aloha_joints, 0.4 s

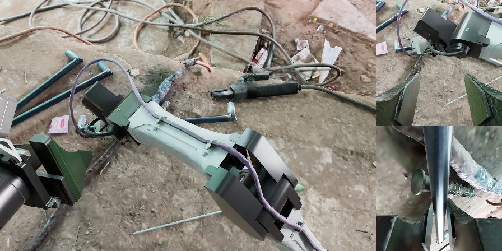R joints 49 136 110 -50 19 -44, 380 88 37, 40 -2 -91, 91 1 40, 19. L joints 15 46 69 -55 31 6, 223 201 312, 83 -31 -46, -26 -95 17, 65. Camera 87 29 696, 39 -3 -92, -8 -100 0
[0.254, 0.797, 1.196, -0.956, 0.533, 0.110, 0.74, 0.853, 2.367, 1.929, -0.870, 0.327, -0.761, 0.21]

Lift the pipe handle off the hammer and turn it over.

[0.264, 0.693, 1.116, -0.873, 0.583, 0.094, 0.74, 0.824, 2.249, 2.012, -1.002, 0.250, -0.718, 0.00]
